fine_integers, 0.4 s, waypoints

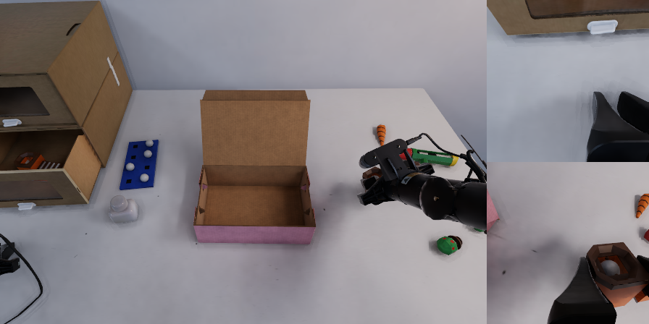R 388 -250 79, 71 3 -70, 31 -91 27, 48. L 265 525 23, 73 10 -68, 5 -99 -9, 19. Camera 10 31 575, 65 1 -76, -1 -100 -1
38791,-25017,7945,27110,6107,11507,4781,26453,52458,2260,-27875,-115,-12109,1875

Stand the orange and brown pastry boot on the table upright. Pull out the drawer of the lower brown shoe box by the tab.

38875,-24573,9287,26606,3297,13898,3422,25545,52054,2291,-28562,-534,-12634,1812
